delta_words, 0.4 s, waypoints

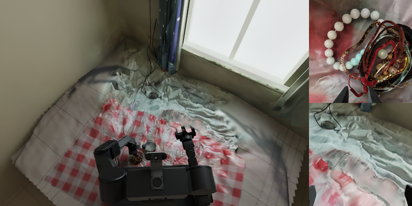R 214 1268 616, -6 37 93, 95 -27 17, 99. L -179 1528 514, 3 99 -16, 13 -16 -98, 21. Camera 1569, 0 83 56, 100 1 0

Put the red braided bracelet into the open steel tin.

L left 2 down 5 near 7 tipnear 1 open 1
